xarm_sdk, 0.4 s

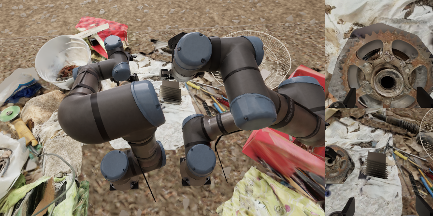R 260 -102 426, 48 -1 -88, 0 -100 1, 88. L 459 160 128, 1 0 -100, -19 -98 0, 88. Camera -188 -23 984, 50 -1 -87, -6 -100 -2
right.set_servo_cartesian([260.1, -102.1, 425.6, 179.3, -28.4, 0.1])
right.set_gripper_position(850)
left.set_servo_cartesian([459.2, 160.2, 128.5, 179.9, -0.5, -11.0])
left.set_gripper_position(850)

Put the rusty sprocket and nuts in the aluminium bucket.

left.set_servo_cartesian([458.6, 158.3, 124.1, 179.9, -0.2, -10.8])
